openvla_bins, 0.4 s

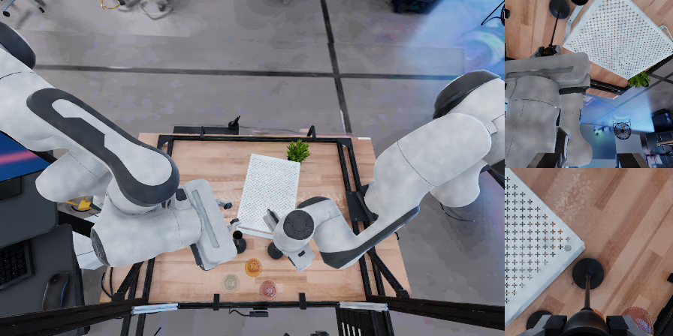R 102 255 806, -2 44 90, 54 76 -36, 25. L -53 115 595, 74 -7 67, -43 -82 38, 34. Camera 1050, 4 -44 -90

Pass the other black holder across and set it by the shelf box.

128 129 128 128 129 128 0 128 128 128 128 128 128 110
